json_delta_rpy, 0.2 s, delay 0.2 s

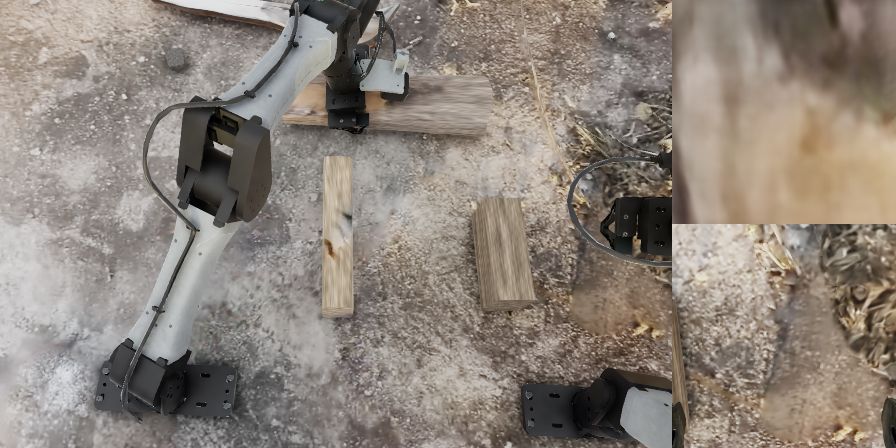R 229 -331 168, 33 0 -94, 0 -100 0, 97. L 494 50 26, 11 -25 -96, -99 -3 -11, 94. Camera -2 61 768, 34 2 -94, 5 -100 0

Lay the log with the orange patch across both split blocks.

{"right": {"grip": 1.00}, "left": {"position": {"x": 3.9, "y": -3.5, "z": 23.6}, "rotation": {"roll": -1.5, "pitch": -2.6, "yaw": 0.1}, "grip": 0.55}}
